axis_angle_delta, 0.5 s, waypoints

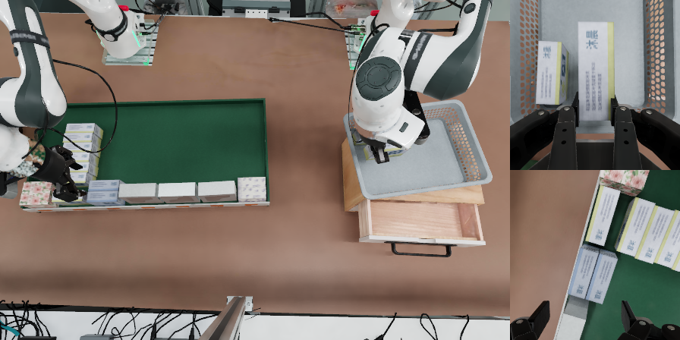R 649 -454 247, 0 9 -100, -94 -33 -3, 81. L 563 359 328, -5 36 -93, 99 15 1, 33. Camera 880 48 1071, -32 -1 -95, -2 100 0

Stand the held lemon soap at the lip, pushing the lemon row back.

right position: -5.7 11.3 6.5; rotation: 0.07 0.00 1.00 19.6; gripper: 8.1
left position: -2.7 -9.1 5.4; rotation: 0.18 -0.07 -0.98 25.2; gripper: 0.0
